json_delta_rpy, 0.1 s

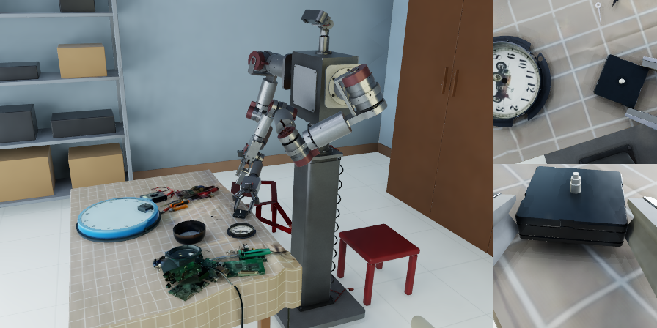R 283 -62 21, 54 75 -39, 81 -58 0, 55. L 332 10 200, 40 -12 -91, -30 -95 0, 82. Camera 895 1676 916, -32 -88 -34, -94 34 0

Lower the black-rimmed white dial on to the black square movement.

{"right": {"position": {"x": 0.1, "y": 0.2, "z": -0.7}, "grip": 0.54}}
